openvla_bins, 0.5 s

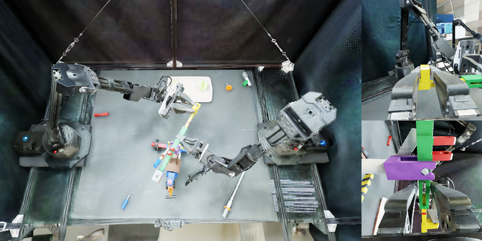R -5 65 836, -87 -46 19, -1 -37 -93, 18. L 50 -45 850, 85 32 -43, -47 82 -31, 16. Camera 974, 2 -41 -91

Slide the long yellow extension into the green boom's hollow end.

128 127 128 128 128 128 0 115 151 120 128 128 128 0
